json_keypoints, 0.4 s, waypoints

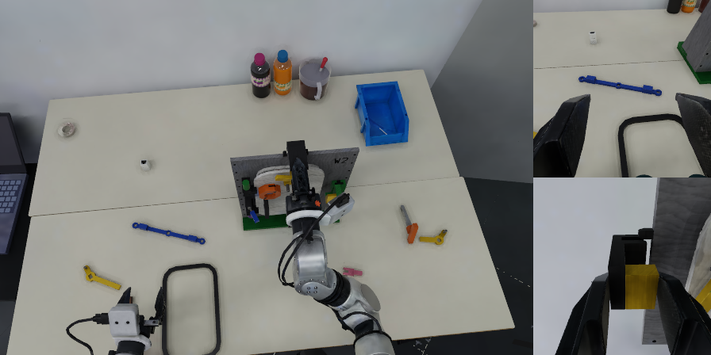R 423 -51 345, 100 0 1, 1 -1 -100, 30. L 250 278 180, 94 -8 -33, -8 -100 0, 61. Camera 79 22 1017, 44 -2 -90, -8 -100 -2
{"right": {"points": [302.9, -51.2, 343.8, 422.7, -50.7, 369.5, 423.1, -51.1, 319.9]}, "left": {"points": [137.5, 287.3, 218.8, 247.2, 237.5, 179.7, 253.8, 318.3, 179.3]}}

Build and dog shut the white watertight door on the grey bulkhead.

{"right": {"points": [302.8, -51.5, 341.7, 422.6, -51.3, 361.2, 422.9, -51.4, 323.7]}, "left": {"points": [137.5, 287.3, 218.9, 247.2, 237.0, 179.9, 253.8, 318.8, 179.4]}}
